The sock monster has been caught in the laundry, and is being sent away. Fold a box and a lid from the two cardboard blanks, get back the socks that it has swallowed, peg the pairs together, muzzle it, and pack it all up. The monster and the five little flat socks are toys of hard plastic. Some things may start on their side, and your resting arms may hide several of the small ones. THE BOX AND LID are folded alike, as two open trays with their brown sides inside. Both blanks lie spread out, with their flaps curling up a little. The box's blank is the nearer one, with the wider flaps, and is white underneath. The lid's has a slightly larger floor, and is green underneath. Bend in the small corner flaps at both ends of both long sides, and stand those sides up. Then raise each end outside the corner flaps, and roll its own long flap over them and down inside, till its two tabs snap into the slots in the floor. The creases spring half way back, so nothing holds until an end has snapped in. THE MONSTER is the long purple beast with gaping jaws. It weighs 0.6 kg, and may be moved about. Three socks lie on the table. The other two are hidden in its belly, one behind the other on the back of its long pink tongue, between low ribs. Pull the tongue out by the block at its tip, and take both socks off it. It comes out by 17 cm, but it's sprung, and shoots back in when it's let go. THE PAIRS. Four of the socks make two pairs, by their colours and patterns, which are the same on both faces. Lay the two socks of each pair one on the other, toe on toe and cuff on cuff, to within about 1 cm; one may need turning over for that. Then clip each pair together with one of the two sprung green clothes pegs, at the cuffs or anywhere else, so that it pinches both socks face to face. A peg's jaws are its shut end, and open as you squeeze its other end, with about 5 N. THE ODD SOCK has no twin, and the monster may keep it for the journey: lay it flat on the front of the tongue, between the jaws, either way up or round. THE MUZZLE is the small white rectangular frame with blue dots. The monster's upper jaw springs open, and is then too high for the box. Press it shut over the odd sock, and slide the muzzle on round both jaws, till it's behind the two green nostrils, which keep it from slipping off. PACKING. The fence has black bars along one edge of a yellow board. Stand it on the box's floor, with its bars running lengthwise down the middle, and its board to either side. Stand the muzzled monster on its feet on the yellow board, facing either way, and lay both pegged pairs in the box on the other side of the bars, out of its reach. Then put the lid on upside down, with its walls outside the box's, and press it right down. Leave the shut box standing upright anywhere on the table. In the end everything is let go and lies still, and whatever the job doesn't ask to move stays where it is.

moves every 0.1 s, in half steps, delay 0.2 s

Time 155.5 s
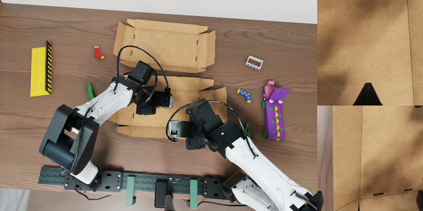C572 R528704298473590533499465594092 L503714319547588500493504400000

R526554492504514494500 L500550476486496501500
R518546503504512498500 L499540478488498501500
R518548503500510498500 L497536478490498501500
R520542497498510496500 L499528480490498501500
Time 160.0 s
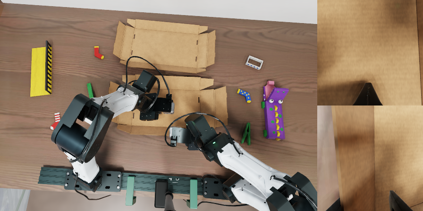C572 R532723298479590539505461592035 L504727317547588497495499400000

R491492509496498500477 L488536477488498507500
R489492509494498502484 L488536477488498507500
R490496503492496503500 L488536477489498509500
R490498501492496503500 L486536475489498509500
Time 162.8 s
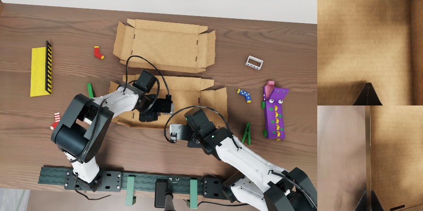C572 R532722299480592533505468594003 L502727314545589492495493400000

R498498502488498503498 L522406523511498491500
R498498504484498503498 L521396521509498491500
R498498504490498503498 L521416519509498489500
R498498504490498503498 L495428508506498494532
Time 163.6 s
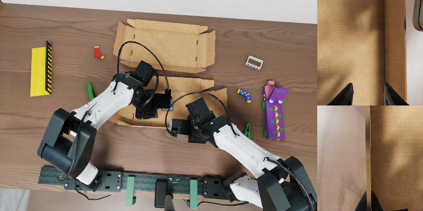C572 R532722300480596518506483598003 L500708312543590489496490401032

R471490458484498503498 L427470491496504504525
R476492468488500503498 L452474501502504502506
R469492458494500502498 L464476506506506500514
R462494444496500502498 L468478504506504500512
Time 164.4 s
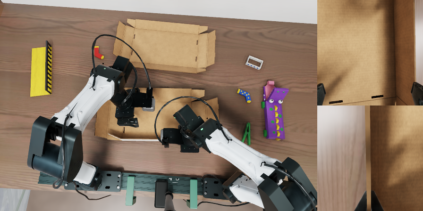C572 R523720287478597506501494600003 L483703307537591480497479402087

R475506424496510498498 L478484503504502502500
R475506424496510498498 L478484503
R475506428496512498498 L480484505
R479506427498512498498 L478486505506502500500
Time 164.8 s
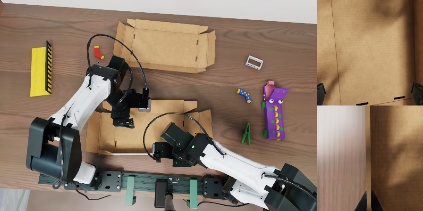C572 R516720274478597502499497600003 L480703306535591478497478403087

R481508427498512498498 L478490501504502502500
R490512435500512500498 L476512500502500502500
R500516446502514500498 L474530500502500502500
R510514463502508498498 L480556495
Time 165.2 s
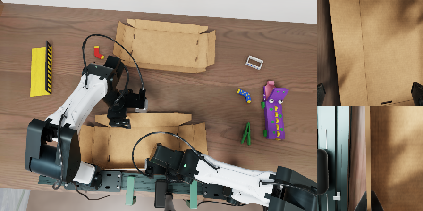C572 R510720261479598500499500600003 L477702306534591478496478403087

R512510475 L487568493
R513508485 L491556491
R513508487 L493550486494500500500
R513508487 L493546492
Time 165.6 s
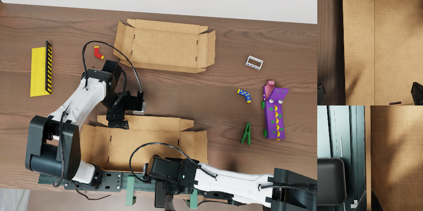C572 R509721257479598503505498600003 L475710306533592479496479402087

R513508487 L493546490
R513508487 L493532490
R511508487 L495526490
R509506487 L496526494
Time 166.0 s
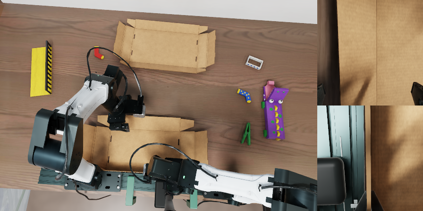C572 R510721257479598504505497600003 L474716306533592479496479402087

R507506487 L495528490
R505506488494498498498 L495528490
R505506488494498498498 L495526490
R505506488494498498498 L495526492
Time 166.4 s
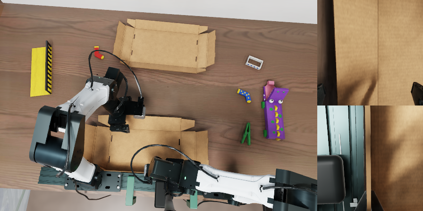C572 R510721257479598505505496600003 L474720306533592479496479402087

R507506487494496498498 L495522490
R505504488494496498498 L495516492
R505504488494498498498 L495510492
R505504488494498498498 L496510494
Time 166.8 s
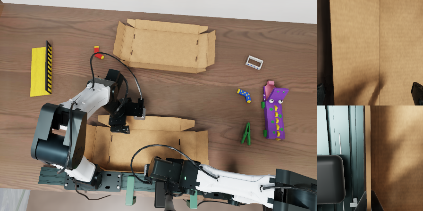C572 R510721257479598505505496600003 L474722305533592479496479402087

R505504488 L496510494
R505504488494498500498 L496510494
R503504488494496500498 L496508494
R505504488494496498498 L496508494
R503504488494498498498 L498506494
R503504488494498498498 L498506494
R503504488494498498498 L498506496
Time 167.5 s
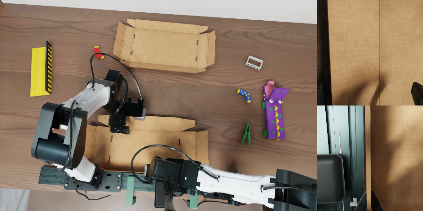C572 R510721257478597505505496600003 L474723305533592478496478402087

R503504488494496498498 L498504496
R503504488494496498498 L498504496
R503504488494498498498 L498504498
R503504488494498498498 L498504498
R503504488494498498498 L498504496
R503504488494498498498 L498504498
R503504488494496500498 L498504498
R503504488494496498498 L498504496
R503504488494498498498 L498504498
R503504488494498498498 L498504498
R503504488494498498498 L498504498
R503504488494496498498 L498504498
R503504488494496498498 L498504496
R503504488494498498498 L500504498
R503504488494498498498
R503504488494498498498
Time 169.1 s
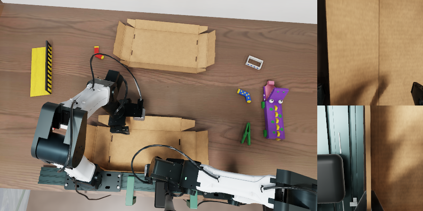C572 R510721257478597505505496600003 L474723305533592478497478403087

R501504488494496500498 L509500487500502500490
R501504488494496500498 L515502479500502500490
R503504488494498498498 L516500475500502500494
R503504488494498498498 L517490483500500500483
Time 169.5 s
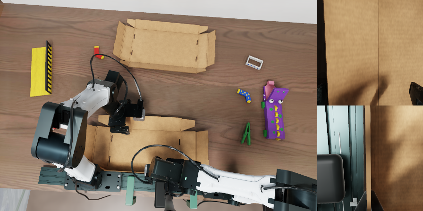C572 R510721257478597505505496600003 L474724304533592477496477403081

R503504488494498498498 L515480487502498498484
R503504488494496498498 L513478483502500498477
R503504488494496498498 L511480479502500500484
R503504488494498498498 L509484477504500500476
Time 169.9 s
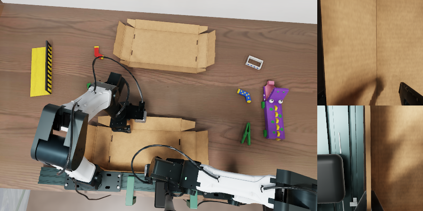C572 R510721257478597505505496600003 L475724304533592480496480402059

R503504488494498498498 L506488476506500500483
R503504488494498498498 L505492478510500499477
R503504488494496498498 L505496480514500499484
R503504488494496498498 L505498480516500501476
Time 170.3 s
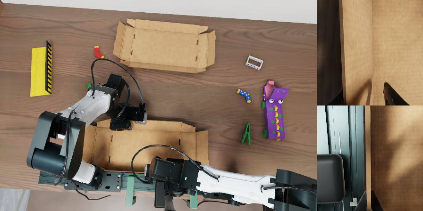C572 R510721257478597505505496600003 L476722302534593484495485401028

R503504488494498498498 L503500478516498501484
R503504488494498498498 L503498480508498501500
R503504488494498498498 L501498484
R503504488494496498498 L501498488
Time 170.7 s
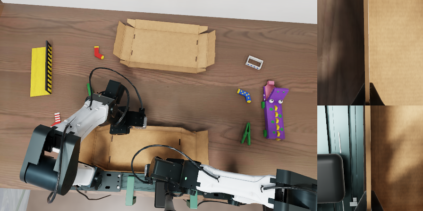C572 R510721257478598505505496600003 L476722301535594493496495400003

R501504488494496498498 L503498488
R501504488494498500498 L503498488
R501504488494498500498 L501498488
R503504488494498498498 L501498488
R503504488494496498498 L503498488
R503504488494496498498 L503498488
R503504488494498498498 L501498488
R503504488494498498498 L501498488
R503504488494498498498 L503498488
R503504488494496498498 L503498488
R503504488494496498498 L501498488
R503504488494498498498 L501498488
R503504488494498498498 L503498488
R501504488494498500498 L503498488
R501504488494496498498 L503498488
R503504488494496498498 L501498488
R503504488494498498498 L501498488
R503504488494498498498 L503498488
R503504488494498498498 L501498488
R503504488494498498498 L501498488
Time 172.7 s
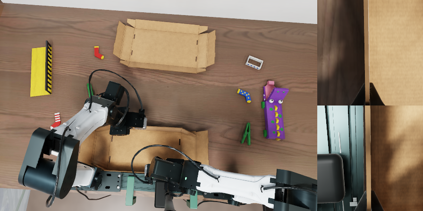C572 R510721257478598505505496600003 L476722301535594495496496400003

R503504488494498498498 L503498488
R503504488494498498498 L501498488
R503504488494496498498 L499504482494500504498
R503504488494498498498 L494512476490500505498
R499502492496498500519 L490518471488500507498
R500502494498498500519 L488524465485502509498
R500500500500500500534 L488524465485502509498
R495494516506504502522 L488522465485502509498
R495466508502502502511 L488522465485502509498
R494436498 L488522465485502509498
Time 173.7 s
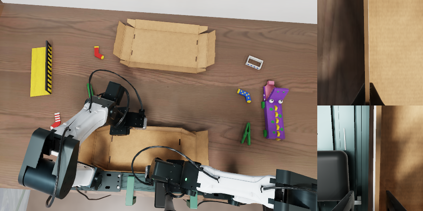C572 R511722257479598505504496600036 L476722301534594495496496400003

R484430499498500506500 L488522465485500509498
R461410515505502516500 L488522465485500509498
R465400522509504513500 L488522465485502509498
R470412526511504513500 L488522465485502509498
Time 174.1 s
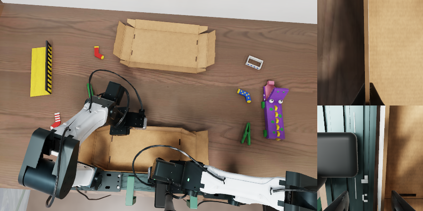C572 R515717254484599500503500600041 L476722301534594495496496400003

R466406528513504515500 L488522465485502509498
R476402526511504511500 L488522465485502509498
R474392528511506513500 L488522465485502509498
R472388528513506517500 L488522465485502509498
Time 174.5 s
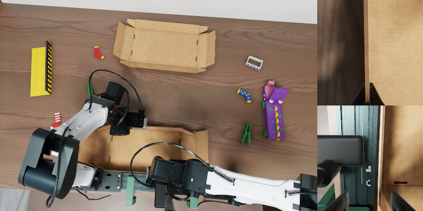C572 R514705254484599499503502600041 L476722301534594495496496400003

R474388528513506515500 L488522465485500509498
R478388528513506513500 L488522465485500509498
R478416528511506513500 L488522465485502509498
R480420527511506513500 L488522465485502509498
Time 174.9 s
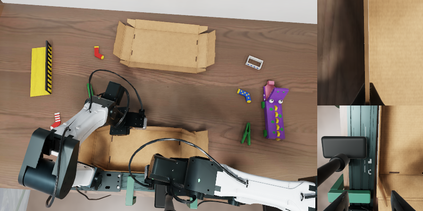C572 R513690254482598499503502600041 L476722301534594495496496400003

R488414527511506509500 L488522465485502509498
R486396527511504511500 L488522465485502509498
R484422529511504509500 L488522465485502509498
R502432530511506509500 L488522465485500509498
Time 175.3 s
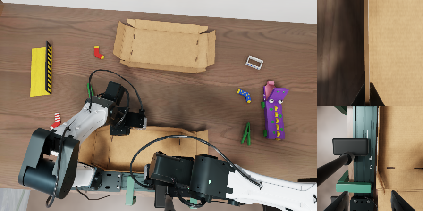C572 R513678253480598499503502600041 L476722301534594495496496400003

R524432532511506509500 L488522465485500509498
R526426532511504511500 L488522465485502509498
R542446533511504517500 L488522465485502509498
R556476532511502517500 L488522465485502509498
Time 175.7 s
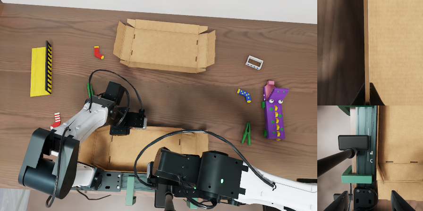C572 R515669254480598498504503600041 L476722301534594495496496400003

R568496530511502513500 L488522465485502509498
R552532523509498507500 L488522465485502509498
R529560520508498503500 L488522465485502509498
R515578519508498501500 L488522465485500509498
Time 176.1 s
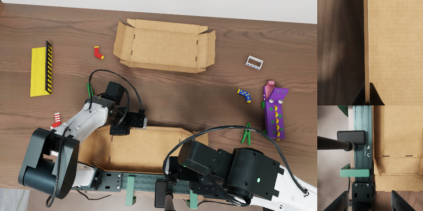C572 R525666256471596499506503600041 L476722301534594495496496400003

R511552519508500501500 L488522465485500509498
R507550522508502501500 L488522465485502509498
R502556524510502503500 L488522465485502509498
R503576522508504501500 L488522465485502509498
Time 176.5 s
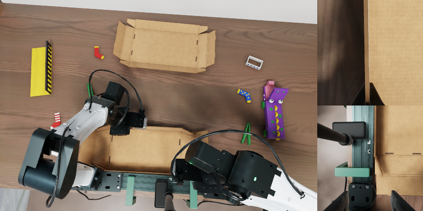C572 R528678256470595497504504600041 L476722301534594495496496400003

R505550520510504499500 L488522465485502509498
R505550520510504499500 L488522465485502509498
R499556522510504503500 L488522465485500509498
R503566522508504501500 L488522465485500509498
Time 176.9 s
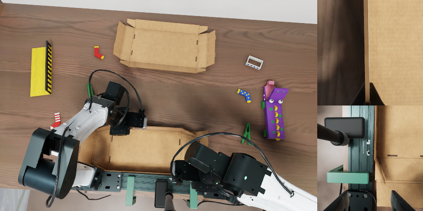C572 R528689256469595496503505600041 L476722301534594495496496400003

R505552520508504499500 L488522465485502509498
R503540522510504499500 L488522465485502509498
R501532522510506501500 L488522465485502509498
R501528522510506499500 L488522465485502509498
